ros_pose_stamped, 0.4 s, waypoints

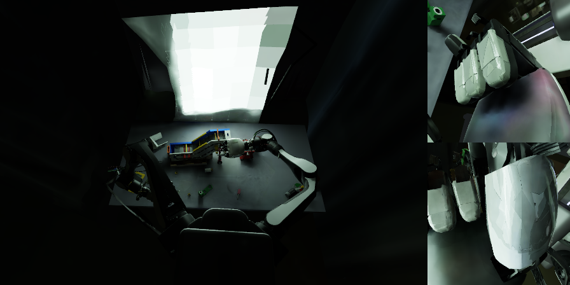R 406 6 152, -20 42 -88, 20 -87 -46, 8, tips 31 88 71, 33 54 74, 27 73 8, 43 70 -3, 56 69 -17. L 198 252 137, 52 -47 -71, -67 -75 1, 38, tips 26 -101 81, 27 -37 83, 22 -72 16, 38 -71 6, 54 -70 -5. Camera -198 31 1221, 54 4 -84, 9 -100 2
right_pose: {position: {x: 0.4060, y: 0.0059, z: 0.1517}, orientation: {x: -0.963, y: -0.120, z: 0.075, w: 0.229}}
right_gripper: {position: 0.0082}
right_thumb: {thumb_x: 0.0305, thumb_y: 0.0880, thumb_z: 0.0709}
right_index: {index_x: 0.0328, index_y: 0.0538, index_z: 0.0742}
right_middle: {middle_x: 0.0267, middle_y: 0.0733, middle_z: 0.0080}
right_ring: {ring_x: 0.0429, ring_y: 0.0704, ring_z: -0.0033}
right_little: {little_x: 0.0561, little_y: 0.0692, little_z: -0.0173}
left_pose: {position: {x: 0.1978, y: 0.2517, z: 0.1369}, orientation: {x: 0.864, y: -0.328, z: 0.356, w: 0.138}}
left_gripper: {position: 0.0381}
left_thumb: {thumb_x: 0.0261, thumb_y: -0.1010, thumb_z: 0.0807}
left_index: {index_x: 0.0267, index_y: -0.0365, index_z: 0.0830}
left_middle: {middle_x: 0.0216, middle_y: -0.0721, middle_z: 0.0165}
left_ring: {ring_x: 0.0375, ring_y: -0.0714, ring_z: 0.0060}
left_little: {little_x: 0.0543, little_y: -0.0697, little_z: -0.0052}

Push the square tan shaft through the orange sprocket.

right_pose: {position: {x: 0.4177, y: 0.0068, z: 0.1496}, orientation: {x: -0.963, y: -0.124, z: 0.080, w: 0.227}}
right_gripper: {position: 0.0000}
right_thumb: {thumb_x: 0.0306, thumb_y: 0.0881, thumb_z: 0.0709}
right_index: {index_x: 0.0328, index_y: 0.0537, index_z: 0.0743}
left_pose: {position: {x: 0.1978, y: 0.2518, z: 0.1368}, orientation: {x: 0.864, y: -0.328, z: 0.357, w: 0.138}}
left_gripper: {position: 0.0437}
left_thumb: {thumb_x: 0.0261, thumb_y: -0.1007, thumb_z: 0.0807}
left_index: {index_x: 0.0267, index_y: -0.0368, index_z: 0.0830}
